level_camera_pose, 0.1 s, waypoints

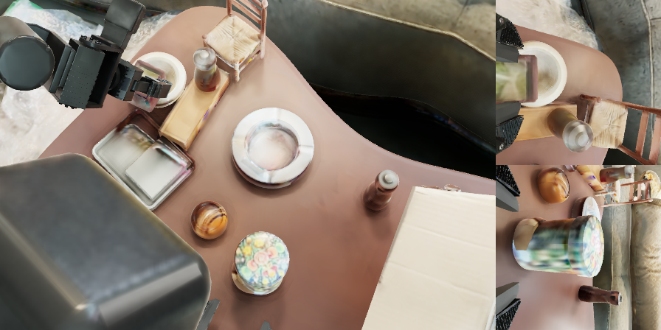R -7 1080 127, 38 34 86, 92 0 -40, 82. L -185 1008 530, 24 87 43, 88 0 -47, 46. Camera 1135, 0 94 34, 100 0 0
R498770282538534586592500460082 L454752383524587543588500453046

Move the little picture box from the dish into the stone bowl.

R498770282538533586592499460082 L451752385524587543588500453029
